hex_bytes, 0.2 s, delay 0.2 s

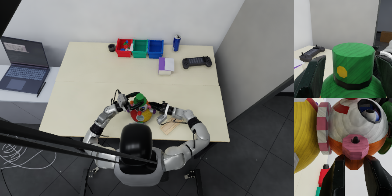R 2 880 421, -94 0 34, 0 -100 0, 20. L -54 807 427, 91 -14 39, 40 0 -92, 57. Camera 1058, -2 88 47, 100 2 0

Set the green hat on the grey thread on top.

800800800800800800FFF8067FA8079BB80A839526
